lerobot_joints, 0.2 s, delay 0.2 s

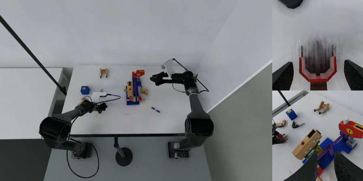R joints -3 92 -75 58 62 -68, 376 -151 272, 39 75 -54, 76 -59 -27, 26. L joints -20 87 -34 11 19 -28, 280 221 37, 36 -1 -93, 0 -100 1, 73. Camera -120 -36 980, 50 -1 -87, 0 -100 1
{"right_j1.pos": -2.6, "right_j2.pos": 91.8, "right_j3.pos": -74.8, "right_j4.pos": 58.1, "right_j5.pos": 61.9, "right_j6.pos": -68.0, "right_grip.pos": 28, "left_j1.pos": -19.6, "left_j2.pos": 87.5, "left_j3.pos": -33.8, "left_j4.pos": 10.7, "left_j5.pos": 18.6, "left_j6.pos": -28.0, "left_grip.pos": 78}

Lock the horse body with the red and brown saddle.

{"right_j1.pos": -2.6, "right_j2.pos": 91.8, "right_j3.pos": -74.8, "right_j4.pos": 58.1, "right_j5.pos": 61.9, "right_j6.pos": -68.0, "right_grip.pos": 28, "left_j1.pos": -19.6, "left_j2.pos": 90.0, "left_j3.pos": -33.5, "left_j4.pos": 14.0, "left_j5.pos": 15.6, "left_j6.pos": -30.5, "left_grip.pos": 78}
